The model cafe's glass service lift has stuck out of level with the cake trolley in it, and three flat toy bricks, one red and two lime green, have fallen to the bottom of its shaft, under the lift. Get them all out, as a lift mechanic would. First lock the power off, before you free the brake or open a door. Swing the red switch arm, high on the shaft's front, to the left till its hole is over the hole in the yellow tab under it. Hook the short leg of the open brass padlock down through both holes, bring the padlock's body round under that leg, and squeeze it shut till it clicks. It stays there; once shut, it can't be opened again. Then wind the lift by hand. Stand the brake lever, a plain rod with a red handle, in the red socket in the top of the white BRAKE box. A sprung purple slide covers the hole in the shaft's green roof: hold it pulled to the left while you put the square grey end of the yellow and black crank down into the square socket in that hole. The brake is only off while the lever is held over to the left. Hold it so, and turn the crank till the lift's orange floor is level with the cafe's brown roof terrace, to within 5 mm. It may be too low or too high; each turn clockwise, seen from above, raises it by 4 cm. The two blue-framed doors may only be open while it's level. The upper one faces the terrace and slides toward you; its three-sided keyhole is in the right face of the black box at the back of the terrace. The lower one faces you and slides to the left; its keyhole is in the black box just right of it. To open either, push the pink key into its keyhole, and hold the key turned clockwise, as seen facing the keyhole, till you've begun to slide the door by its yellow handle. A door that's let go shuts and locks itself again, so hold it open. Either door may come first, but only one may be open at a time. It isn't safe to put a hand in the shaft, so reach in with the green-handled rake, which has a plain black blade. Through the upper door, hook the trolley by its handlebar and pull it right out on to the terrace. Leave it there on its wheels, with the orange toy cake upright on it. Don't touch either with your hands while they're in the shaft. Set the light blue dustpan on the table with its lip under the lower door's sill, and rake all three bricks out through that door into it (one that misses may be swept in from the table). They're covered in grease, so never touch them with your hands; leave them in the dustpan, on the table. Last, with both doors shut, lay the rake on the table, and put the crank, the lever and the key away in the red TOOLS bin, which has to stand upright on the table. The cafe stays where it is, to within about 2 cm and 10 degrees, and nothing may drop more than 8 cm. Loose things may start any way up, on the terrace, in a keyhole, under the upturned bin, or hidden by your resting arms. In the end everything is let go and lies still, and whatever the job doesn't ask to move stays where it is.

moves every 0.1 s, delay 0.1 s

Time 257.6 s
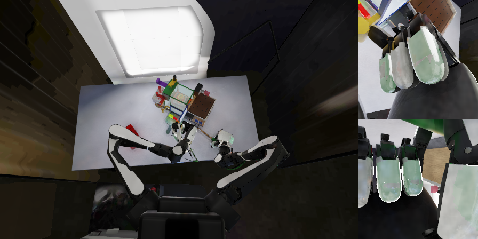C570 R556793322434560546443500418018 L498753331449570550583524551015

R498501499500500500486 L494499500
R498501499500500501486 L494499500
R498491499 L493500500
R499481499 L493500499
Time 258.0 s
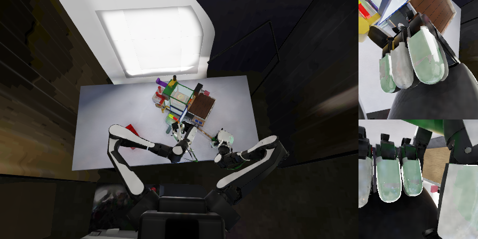C570 R556793322434560546443500418018 L498753331449570550583524551015

R499473500 L494499500
R501468504 L494500500
R502477504 L493500499
R502487505 L494499499
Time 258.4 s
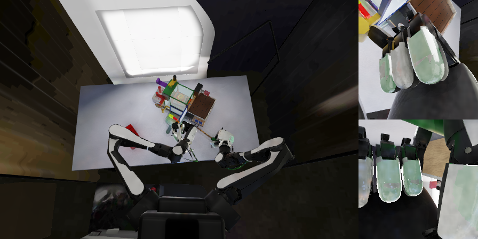C570 R555786321433560544443498418018 L498753331449570550583524551015

R502495502 L494499500
R500498500 L494500500
L493500499
L494499499
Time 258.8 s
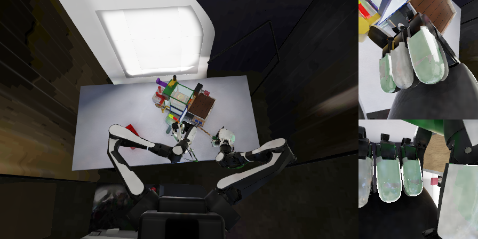C570 R555784322434560545443499418018 L498753331449570550583524551015

L494499500
L494500500
L493500499
L494499500
L494499500
L494500499
L493500499
L494499500
R510494494500499501490 L494499500
R519489487501498502490 L494500499
R534480482498497497490 L493500499
R545474479496497493490 L493499500
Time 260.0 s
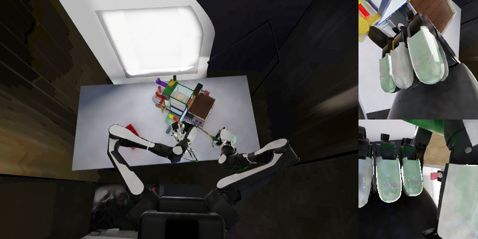C570 R556781319429555544446497416018 L498753331449570550583524551015

R547465491496501489490 L494500500
R550461501495504484490 L494500500
R534458513499506489490 L494499500
R519457521504506495490 L494499500
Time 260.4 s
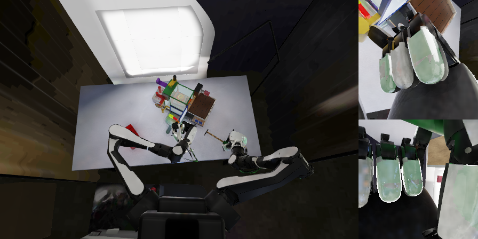C570 R571773312438570535445494416018 L498753331449570550583524551015

R508461523506505499490 L494500499
R502464522507504502490 L493500499
R499467520507503503490 L494499500
R498469519507502503490 L494499500
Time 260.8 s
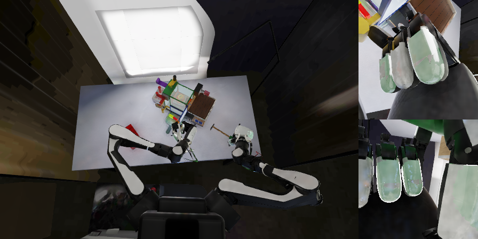C570 R576761316445575537442499418018 L498753331449570550583524551015

R496472517506502503490 L494500500
R496473515505502503490 L493500499
R493474514504501504490 L494500499
R490475514504500505490 L494500500
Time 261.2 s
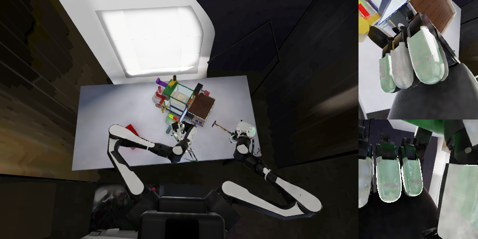C570 R577753319448577537442500418018 L498753331449570550583524551015

R487475515504498506490 L494499500
R485476514503497507490 L494499500
R481472516503496508490 L494500500
R478469519503495508490 L493500499
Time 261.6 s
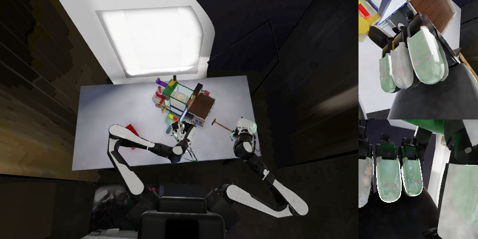C570 R576747320446577533445498417018 L498753331449570550583524551015

R475469529505496507490 L493500499
R474470537506496505490 L494499500
R476474537505494501490 L494499500
R475486537503494500490 L494500500
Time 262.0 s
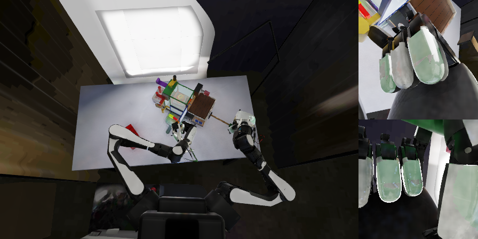C570 R570739329441573534447496415018 L498753331449570550583524551015

R474497537502495499490 L493500499
R475506536501495497490 L493500499
R474513530500494496490 L494500500
R475516523499494496490 L494499500
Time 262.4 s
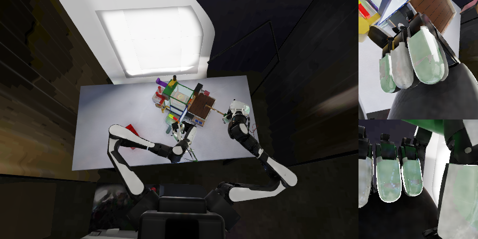C570 R564737342439571536449499414018 L498753331449570550583524551015

R477516517498495497490 L494499500
R481514514498496498490 L494500500
R486510510499496498490 L493500499
R488506508499497498490 L493500499
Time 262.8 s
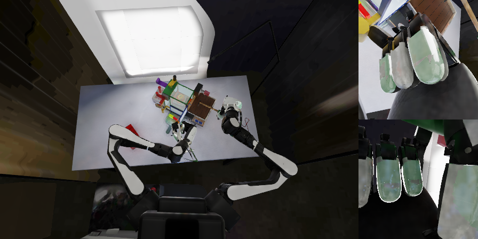C570 R557741349439572532452499412018 L498753331449570550583524551015

R488503507 L494499500
R488502506 L494499500
R488501505 L494500499
R489501505 L493500499
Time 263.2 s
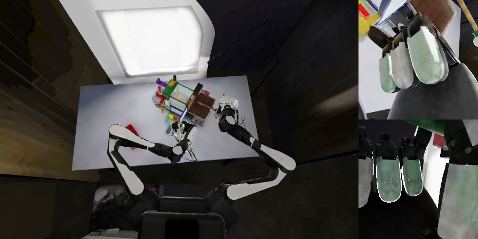C570 R554743351439573531454499411018 L498753331449570550583524551015

R490501506 L493500500
R490502506 L494500500
R492501504 L494499500
R495501502 L494499500
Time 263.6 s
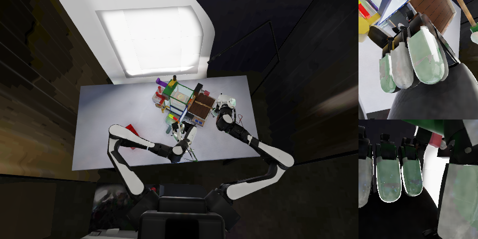C570 R551743353439573531454499411018 L498753331449570550583524551015

R497500501 L494500499
L493500499
L494500500
L494500500
L494499500
L493499500
L493500499
L493500499
L494499500
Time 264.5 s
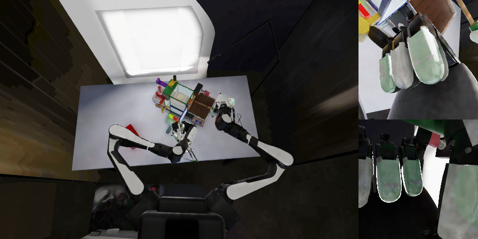C570 R550743353439573531454499411018 L498753331449570550583524551015

L494500500
L493500499
L494499500
R494500503501499500490 L494499500
R488500506503499499490 L494500499
R485501506503498498490 L493500499
R483502504501498497490 L494499500
R484501504 L494499500
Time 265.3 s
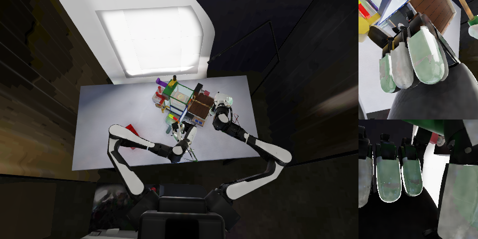C570 R547743355440573533455503411018 L498753331449570550583524551015

R485500505 L493500500
R486500505 L493500499
R487500505 L494500499
R488500505 L494500500
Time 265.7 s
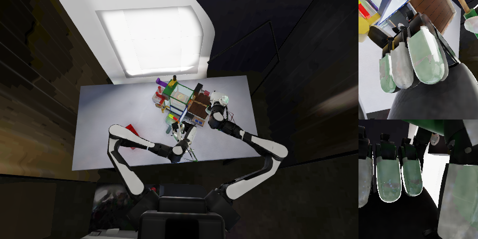C570 R543743357441574533455503411018 L498753331449570550583524551015

R488500505 L494499500
R491500503 L494499500
R495500501 L494500500
R498504500 L493500499
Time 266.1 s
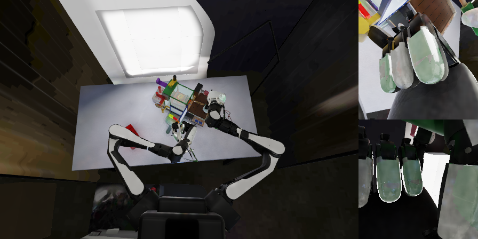C570 R540743359441574532456503410018 L498753331449570550583524551015

R500509500 L494500500
R501512499 L494499500
R501513499 L494499500
R503512498 L493500499
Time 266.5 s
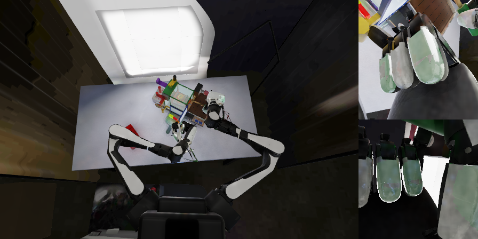C570 R539746359441573533455504411018 L498753331449570550583524551015

R505511497 L493500499
R508507496 L494499500
R511503495 L494500500
R512501495 L494500499
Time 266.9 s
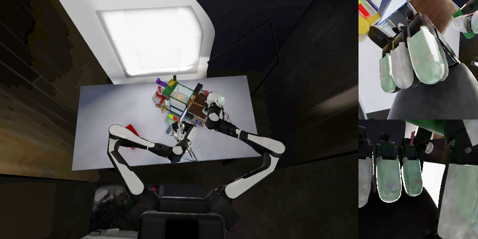C570 R540749358441574532456503410018 L498753331449570550583524551015

R512500495 L494499500
R512500494 L494500500
R513500494 L494500499
R515500494 L494500499
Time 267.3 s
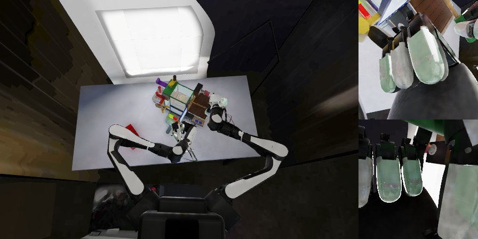C570 R544749357440574532456503410018 L498753331449570550583524551015

R516500493 L493500500
R519500492 L494499500
R521500491 L494499500
R522500491 L493500500
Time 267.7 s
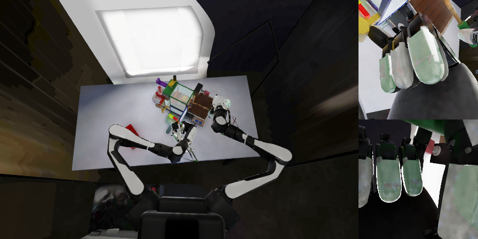C570 R548749354440574532456503410018 L498753331449570550583524551015

R523500490 L494500499
R523500490 L494499499
R523500490 L494500500
R523500490 L494500500
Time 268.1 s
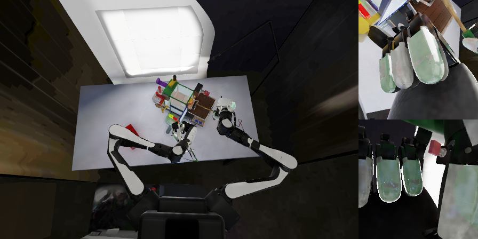C570 R554749351440574532456504410018 L498753331449570550583524551015

R523501490 L494499500
R523501490 L494499500
R523501490 L493500500
R522500490 L493500499
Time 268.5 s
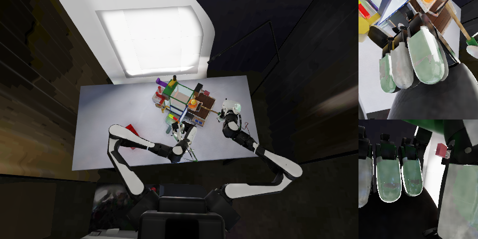C570 R561749348440573532456504410018 L498753331449570550583524551015

R520500491 L494499500
R518500492 L494499500
R516500493 L494500500
R515500493 L493500499
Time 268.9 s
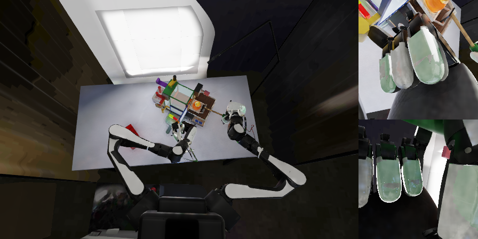C570 R566749345440574532456504410018 L498753331449570550583524551015

R514500493 L493500499
R508498496 L494500500
R501495499 L494499500
R498487500 L494499500
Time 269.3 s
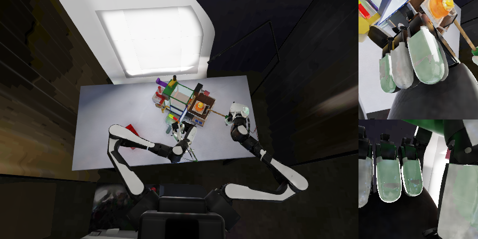C570 R570749343441574532455503411018 L498753331449570550583524551015

R497481501 L494500499
R496477502502500503490 L493500499
R496476503502500503490 L494499500
R496483503503500503490 L494499500
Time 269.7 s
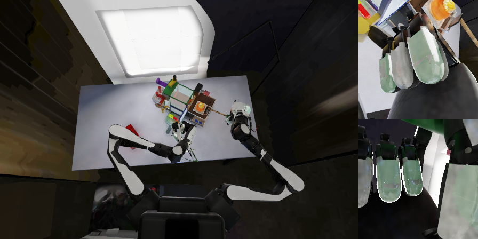C570 R571744342442576530456502410018 L498753331449570550583524551014

R495490503503500503490 L494500500
R497496501 L493500499
R499498500 L493500499
L494499500
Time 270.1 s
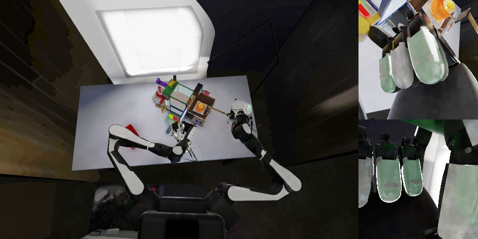C570 R570741343441574532455503411018 L498753331449570550583524551014

L494499500
L494500500
L493500499
L493500499
L494499500
L494499500
L493500500
L493500499
R511498503500502501490 L498500508
R522496505501505502490 L503500517
R526498518503510504490 L505500519
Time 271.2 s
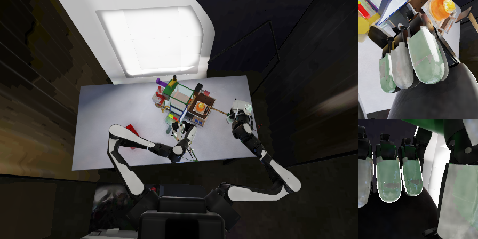C570 R571740343440573532456503410018 L498753333448570550583525551014

R526503528503513505490 L504500518
R525507533502512503490 L504500517
R514507521500506501490 L501500511
R509511522500505500490 L501501511
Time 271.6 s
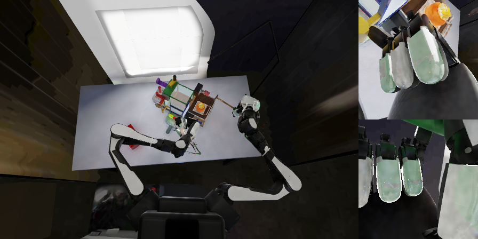C570 R581740352442568545442504419018 L502753339448569550582525551014

R507514529500507501490 L502501513
R510518534499508499490 L503501516
R505514523499505499490 L501500511
R499520520499502499490 L501500511
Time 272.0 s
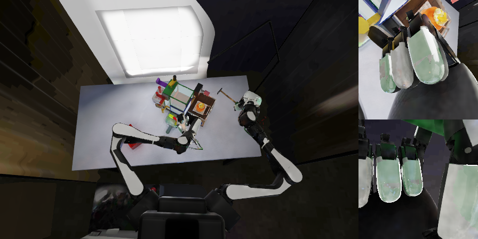C570 R585744362445565552433503426018 L504753343448569550582525551014

R498527522500503500490 L502500514
R500534524499504499490 L504501516
R501526514497502498490 L501501511
R498529509497501498490 L501501511
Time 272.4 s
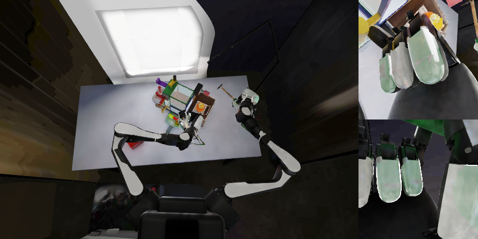C570 R586752371446562557429503430018 L507753348448569550582525551014

R496534511499502500490 L502500512
R498542510498502499490 L503501515
R499533505497500498490 L501501511
R499533506497501498490 L498501505500499501526
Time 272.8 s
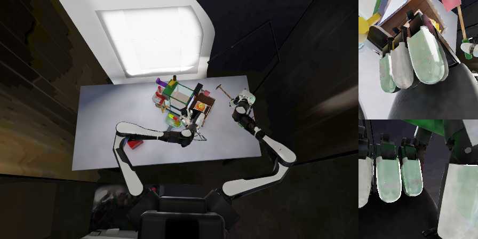C570 R585762375447561559426502432018 L509753352448569550582525551014

R498535511499503500490 L497500501500499501526
R498541513499504500490 L497500502500499501518
R497531507 L497500501500499500512
R496532507498501499490 L498500501500499500508
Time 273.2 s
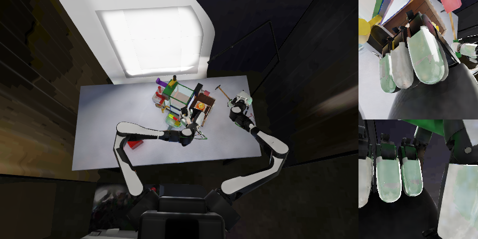C570 R585773379449560562423501436018 L509753353447569550582526552026

R496535512500502501490 L498500501500499500506
R499536512500503500490 L498500501500500501506
R498537506 L498500501500500501505
R496537503 L499500501500499500505
